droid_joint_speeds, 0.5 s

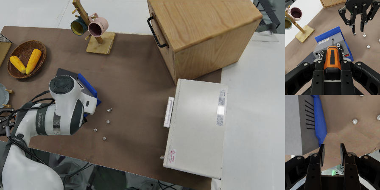R joints 15 -16 10 -138 28 123 54, 376 -96 161, -9 33 -94, -68 -71 -19, 31. L joints -19 -41 -14 -146 138 200 -120, 323 66 277, 69 -50 -53, -71 -61 -36, 25. Camera 254 -572 924, 31 24 -92, 20 -96 -18

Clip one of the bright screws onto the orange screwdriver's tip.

[-0.08, 0.18, 0.00, 0.06, -0.28, 0.09, 0.05, 0.65, 0.01, 0.01, 0.00, 0.01, 0.00, 0.01, 0.00, 1.00]
